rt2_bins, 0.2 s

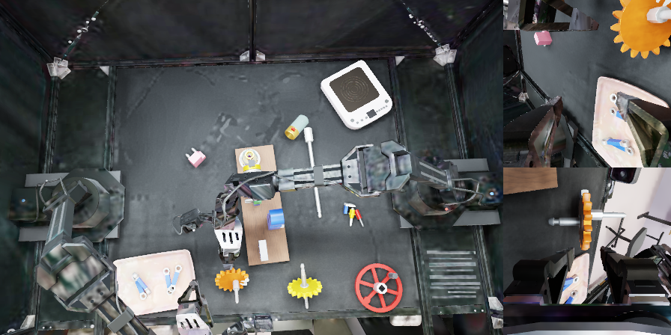R -163 88 88, -75 16 -65, -67 -13 74, 29. L -234 151 135, 80 -3 -60, -60 -16 -79, 53. Camera -158 24 1053, 23 -1 -97, -4 -100 0

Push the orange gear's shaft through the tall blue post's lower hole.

0 128 128 127 127 128 128 122 128 128 128 128 128 128 3
